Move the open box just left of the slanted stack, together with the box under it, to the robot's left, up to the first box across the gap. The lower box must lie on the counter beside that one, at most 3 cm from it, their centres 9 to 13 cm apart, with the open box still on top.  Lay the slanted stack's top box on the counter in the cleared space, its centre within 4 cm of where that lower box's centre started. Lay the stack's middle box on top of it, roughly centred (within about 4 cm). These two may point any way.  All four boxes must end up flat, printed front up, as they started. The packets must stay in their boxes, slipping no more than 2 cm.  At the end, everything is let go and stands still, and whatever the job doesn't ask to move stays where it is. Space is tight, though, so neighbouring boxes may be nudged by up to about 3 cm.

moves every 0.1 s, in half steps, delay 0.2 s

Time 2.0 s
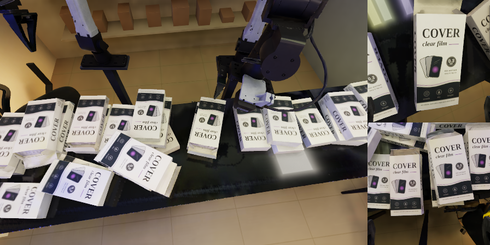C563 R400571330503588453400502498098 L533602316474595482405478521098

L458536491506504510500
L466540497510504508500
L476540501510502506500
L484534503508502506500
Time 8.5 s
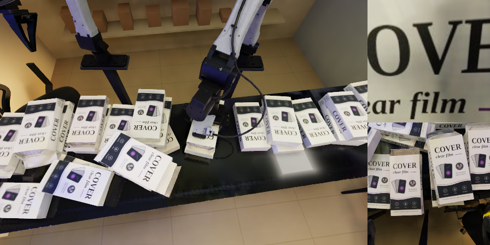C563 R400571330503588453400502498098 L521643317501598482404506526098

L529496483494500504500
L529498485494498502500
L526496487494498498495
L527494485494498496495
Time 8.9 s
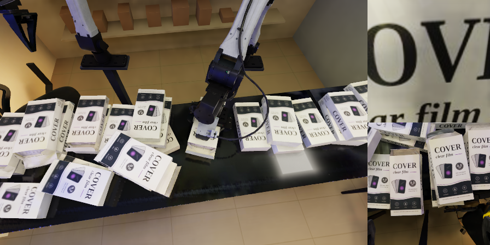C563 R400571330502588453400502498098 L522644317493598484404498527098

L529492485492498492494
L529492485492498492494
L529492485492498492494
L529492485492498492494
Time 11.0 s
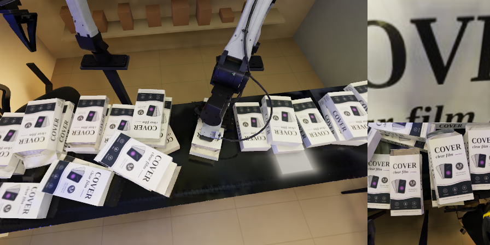C563 R400571330502588453400502498098 L524645316492598483404496526091

L508492492494500494500
L508492492494500494500
L508492492494500494500
L508492494494500494500
L504494494
L500494496
L494496500
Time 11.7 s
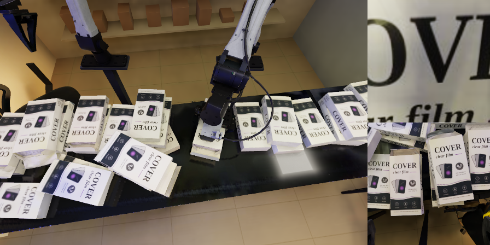C563 R400571330502588453400502498098 L526644315495598482403500526091

L492496500
L492496500
L492496500
R510504498 L496496500500498504500
R522508497500500498500 L500496500500496504500
R546520492502502494500 L510494500500490504500
R566526488500504492500 L520494501500484504500
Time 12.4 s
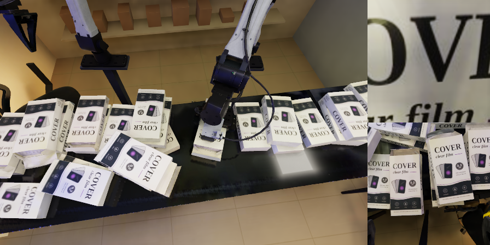C563 R401571330503588453400502498098 L527644315497598481403502526091

R556516488498506492500 L516494501500484504500
R554514488496510492500 L516492503500484506500
R559512484494510492500 L514492502500482506500
R575522483496508490500 L518492503500480506500
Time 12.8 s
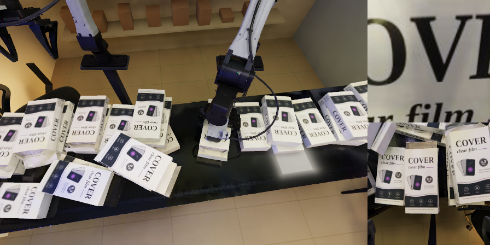C563 R411576329507590457400506496098 L531644315499598481402503520091

R553514486496510492500 L508492502500486506500
R551512482496512492500 L506492502500486508500
R557516480496512492500 L508492502498486508500
R575528479498510490500 L512492502498484508500
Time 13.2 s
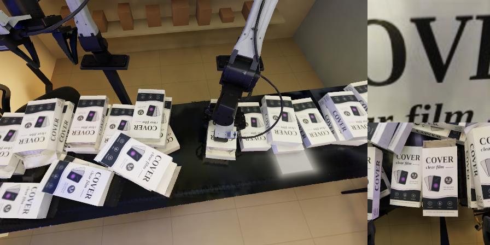C563 R422580328511590458401511497098 L535644315501598481401503512091

R555524480498510492500 L506492500498486508500
R553524476498512492500 L500492498498488508500
R559522474498512492500 L500492498498488508500
R577528475498508490500 L504492500498488508500
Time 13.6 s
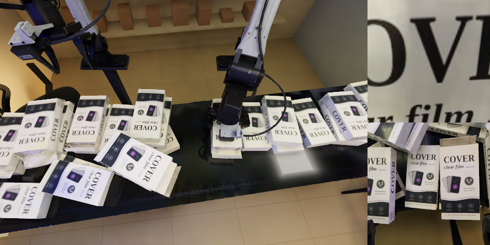C563 R432584327514590459401515498098 L538644316502598481400504506091

R557524478500508492500 L502492498498490508500
R555524478498510492500 L500492498498492508500
R561524476498510492500 L496492498498492508500
R579530477498508490500 L496492498498492508500
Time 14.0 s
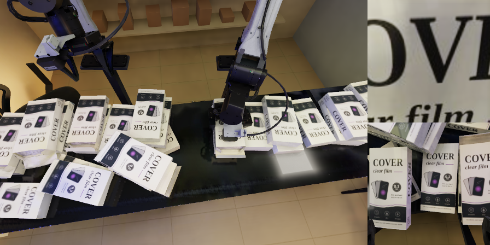C563 R442588325517590461402519499098 L540644316503598481400504502091

R561526480498508492500 L496492498498492508500
R557528478498508492500 L494492498498494508500
R563526476498508490500 L494492498498496508500
R573530477498508490500 L492492498498496508500
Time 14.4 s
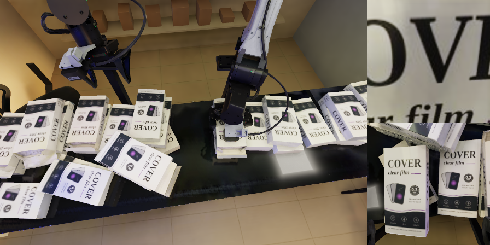C563 R453592324521590462403523501098 L540644316503598481400503500091

R567540478498506492500 L492492498498496508500
R551540482498508492500 L492492498498496508500
R537536483496508494500 L492492498498496508500
R529526483496506496500 L492492498498496508500
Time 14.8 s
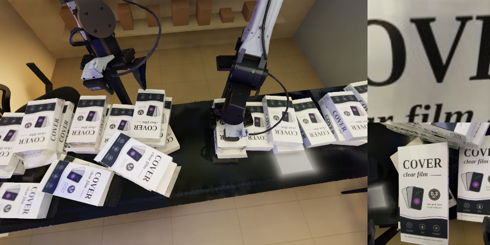C563 R463598322524590463404526502098 L540644316503598481400503500091

R521524485494504498500 L492492498498498506500
R512524486496504498500 L490492498498498506500
R508526490 L490494498
R508522490 L488494498
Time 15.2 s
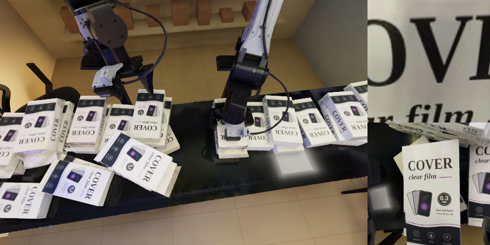C563 R466602321525589463404529504098 L541643316503598481400503498091

R508520490 L488494498
R506522492 L488494498
R506524494 L488494498
R506518494 L488494498
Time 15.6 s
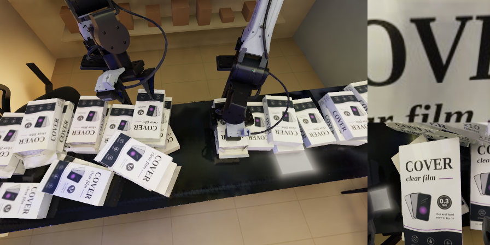C563 R467606320525589462405529505098 L541643316503598481400503497091

R506512494 L488494498
R506506494 L490494496
R504506496 L490496496
R504508496 L490496496
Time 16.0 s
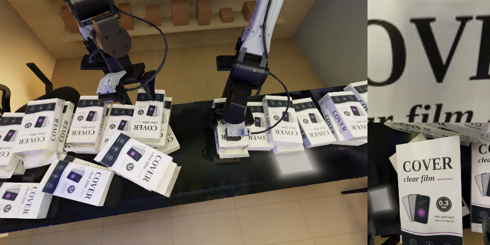C563 R467607320526589462405530505098 L541643316503598481400502497091

R504508496 L490496496
R504508496 L490496496
R504508498 L490498496
R502508498 L490496496
R502508498 L490496496
R502506496 L490496496
R504506496 L492496496
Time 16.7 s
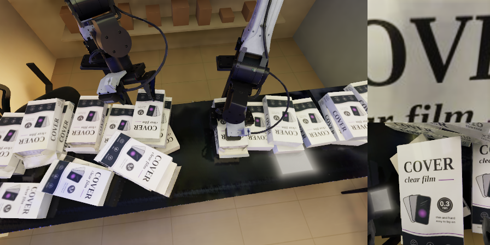C563 R467607320526589462405530505098 L541643316503598481400502497091

R504506496 L492496496
R502506496 L492496496
R502506496 L492498496
R504506496 L492498496
R504506496 L494498496
R502506496 L494498496
R504506496 L494498496
R504506496 L494498496
R502506496 L494498496
R502506496 L494498496
R504506496 L496498494
R504506496 L496498494
R502506496 L496498494
R502506496 L496498494
R504514496 L498498496498502502514
R506522496 L500500500
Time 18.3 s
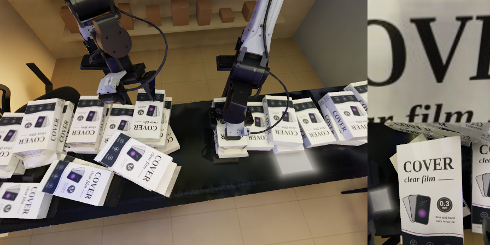C563 R467607320526589462405530505098 L540643316501598481400501497091

R506538494498498502500 L500502502500502500505
R508550494 L502516510506502498500
R512556492 L503520516512502496500
R514556490496496502500 L505516518512500496500
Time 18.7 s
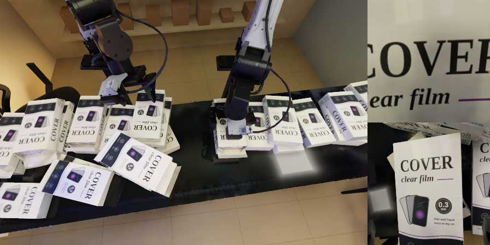C563 R467611321525589462405530505098 L539640314499597475400499497097

R522542487494496502500 L505498518512500496500
R526532487494496502500 L505484518512502496500
R530520487494498504500 L505462518512502496500
R528516491494498506500 L505450520512502496500
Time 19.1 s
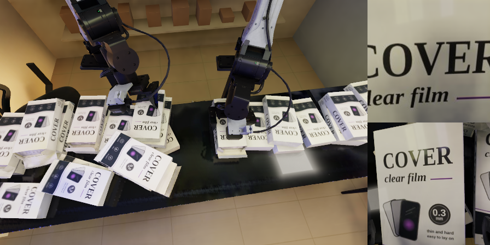C563 R469620320525590464404528504098 L539637314500597475400499497097

R524516491495500516500 L513446528512502496500
R520512489493502526500 L523450537514502494500
R517510485493502534500 L540456547514502494500
R512510490495502538500 L556460552512502494500
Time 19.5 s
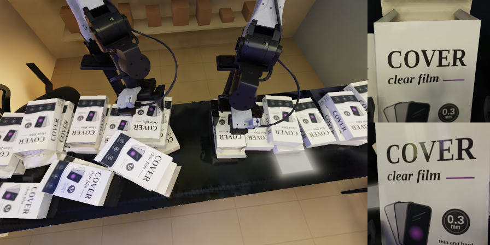C563 R472623321521591465403524502098 L539626312498596471400497497098

R504508492497502530500 L552480548514502494500
R498506496497504524500 L554484548512504494500
R496504498497504520500 L556490548512506492500
R496502498497504520500 L558492548510506494500
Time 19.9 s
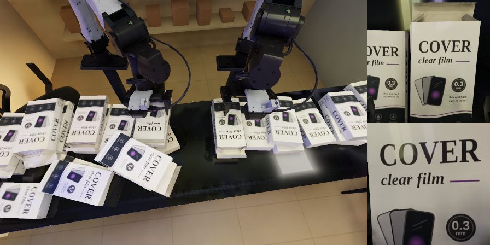C563 R475625320508593463400509501098 L546614316499594467400497496098

R496502496497502516495 L562488552508506494500
R496500496498502510495 L562492554510506494500
R496498498498502506492 L558498552512506494500
R500494498498502506492 L548504548514508496500
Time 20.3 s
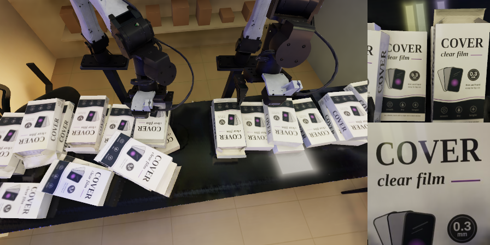C563 R474626320501593463400502502095 L555605319500592461400498496098

R504490498498502504492 L539512541516508499500
R504488498498502504495 L531516537516508499500
R504486498498500504495 L521518529516508499500
R506478498496500504506 L513520524514508500500
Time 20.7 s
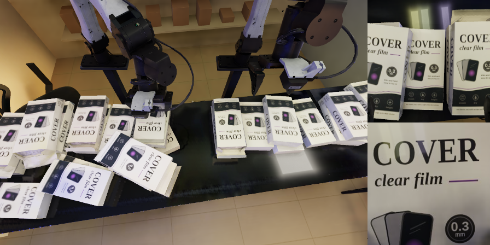C563 R474626320500593464400501502092 L564599324502591458400500496098

R508472498 L509520520514506500500
R512470498 L509520516514506500500
R512466494494502502500 L508522514514504500500
R510470492494502502500 L506522512514504502500
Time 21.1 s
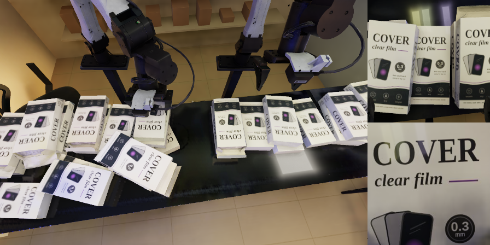C563 R474625321499594465400500502092 L566597326502591458400501498098

R508470492494502502500 L504522510514504502500
R506472494494502504500 L502522510512504502500
R506476494494502504500 L500520508512502502500
R506480492494502502500 L498520506512502502500
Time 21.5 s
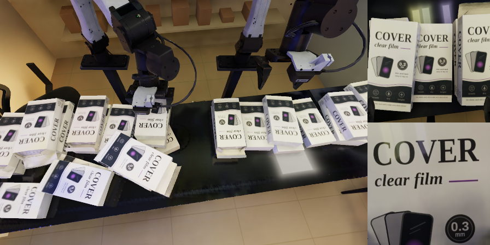C563 R476622321500594465400501502092 L568597327501591458400501498098

R504484492494502502500 L500522506512502502500
R502486490494502502500 L500524506512502502500
R502486490494502502500 L500524506512502502500
R504484490494502502500 L500522506512502502500
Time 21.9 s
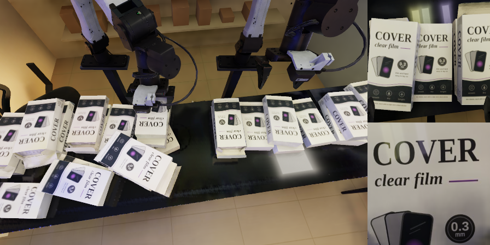C563 R476621321500594465400500502092 L568597327501591458400501499098

R504484490494502502500 L500524506512502502500
R504484488492502502500 L500524506512502500500
R504484488492502502500 L500524506512502500500
R504486488492502502500 L500524506514502500500
R504486488492502502500 L500524506514502500500
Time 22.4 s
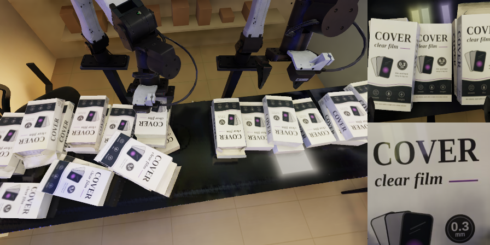C563 R476621322499594465400500502092 L567597327501591458400501499098

R504486488492502502500 L500524506512500500500
R504484488492502502500 L500524506512502500500
R504486488492502502500 L500524506512502500500
R504486490494502502500 L500524504512502500500
R502488490494502502500 L500524504512502500500
R502488492494500502500 L500524504512502500500
R502488492494500502500 L500524504512500500500
R502488492494500502500 L500524504512502500500
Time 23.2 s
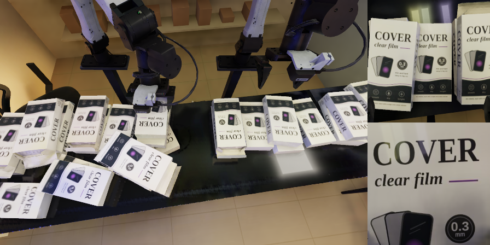C563 R476621321499594465400500502092 L567597327501591458400501499098

R502488492494500502500 L500524504512500500500
R502488492494500502500 L500524504512500500500
R502488492494500502500 L500524506512500500500
R502490492 L500524506512500500500
R500494494 L500524504512500502500
R500498498 L500524504512500502500
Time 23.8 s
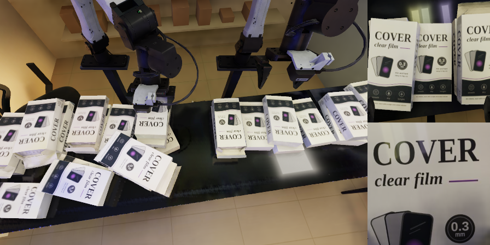C563 R476620321499593464400500502092 L567597327501591458400501499098

R498500498 L500524504512500500500
L500524504512500500500
R508500498 L500524506512500500500
R516500499 L500524506512500502500
R538500495500498500500 L500524504512500500500
R554500496500496500500 L500524504512500500500
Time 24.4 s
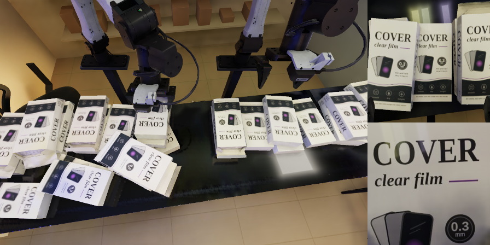C563 R477619320499593463400499502092 L567597327501591458400501499098

R572500495500496500500 L500524504512500500500
R578502497500494500500 L500524504512500500500
R556502498 L500524506512500500500
R552506498 L500520504512500502500
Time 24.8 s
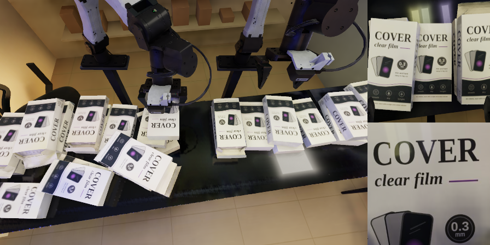C563 R490619319501592462400500498092 L567597327501591459400501499098

R556506498502498504500 L500514504508500502500
R544504496 L500510504
R542518501 L500506502
R536528505504500504500 L500508502
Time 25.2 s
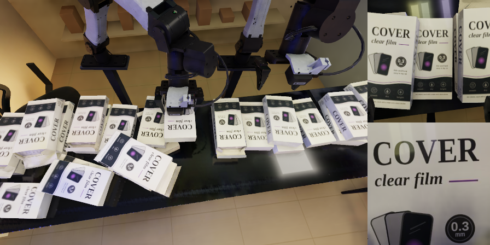C563 R499619318502592461400501496092 L567599328501592462400501499098

R536542501 L500506502
R536554501 L500506502
R526562505 L500506502
R526558499 L500506502
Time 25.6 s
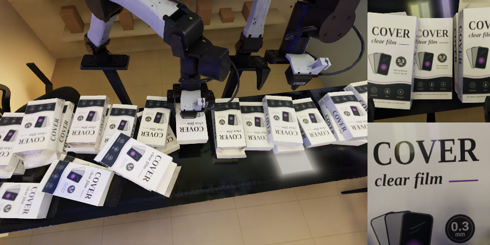C563 R506624318502593463400499494092 L567599328501592462400501499098

R522552493 L500506502
R516552493 L500506502
R508556494 L500506500
R502562498
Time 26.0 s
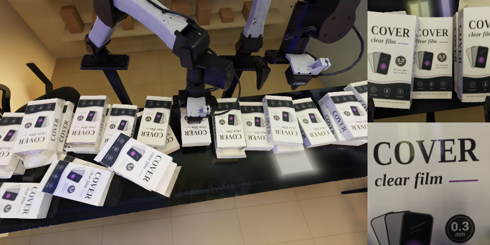C563 R510632319501593464400499494092 L567599328500593462400500499098

R500560498
R500554498
R500540498
R500532498
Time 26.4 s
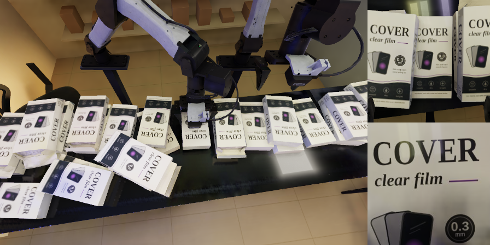C563 R510640319501593463400499494092 L567600328500593463400500499098

R498522500498500500514
R498520500498500500506
R496518502500500502505
R494520506
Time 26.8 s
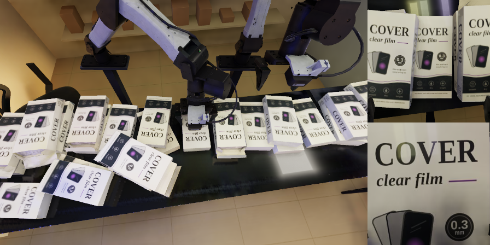C563 R511642318502593462400500495095 L567600328500593463400500499098

R494520508
R494520508
R496518508504500498500
R498516508504500496500
R502506508504500486500
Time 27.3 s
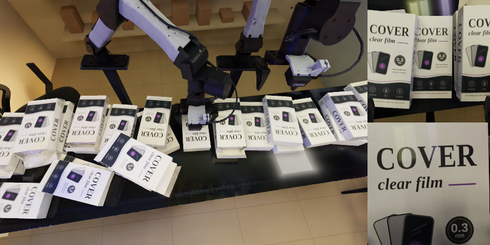C563 R511642317502592461400500495098 L567600328500593463400500499098

R506494506505500478500
R510478508505500466500
R520456503506500456500
R524442507506500454500
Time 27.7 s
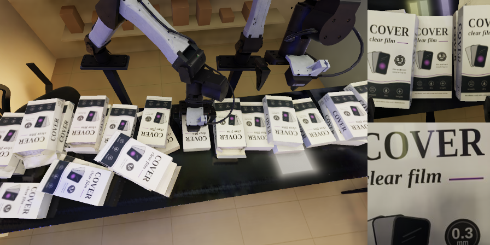C563 R510646319504592462400502494098 L567600328500593463400500499098

R526430505506500456500
R520416513503500466500
R517402519503498472500
R495394518501500480500
